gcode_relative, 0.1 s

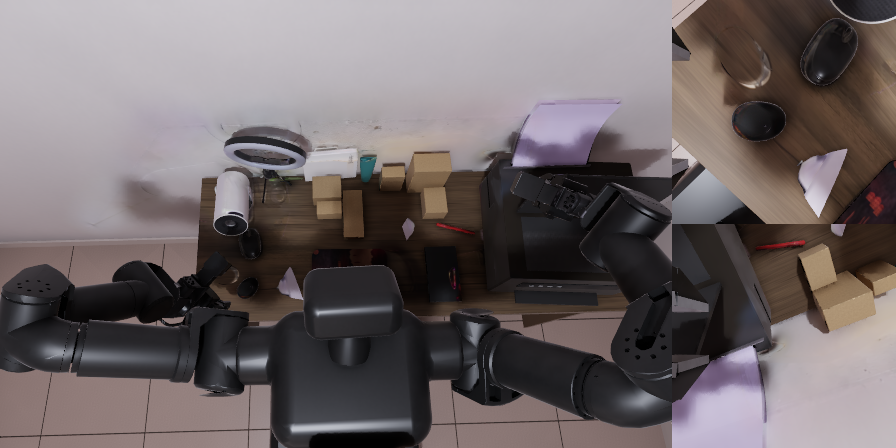R 343 -449 418, 56 -2 -83, 77 -36 53, 32. L 179 343 130, 18 -19 -97, -71 -70 0, 72. Camera -40 22 1332, 33 -1 -95, -3 -100 0

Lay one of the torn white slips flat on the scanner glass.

T1 G91 G1 X5.5 Y18.7 Z-20.5 A3.3 B0.3 C-4.7 S32.4
T2 G91 G1 X0.0 Y0.0 Z0.0 A0.0 B0.0 C0.0 S72.1
